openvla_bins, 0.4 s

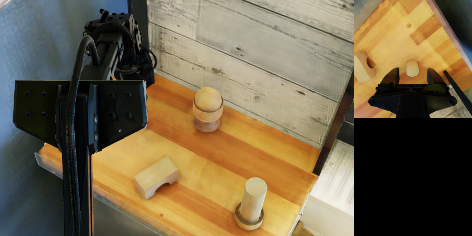R -69 -22 800, 4 59 80, -32 -76 57, 55. Camera 681, 0 -60 -80

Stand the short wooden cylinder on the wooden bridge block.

128 131 134 129 121 128 255
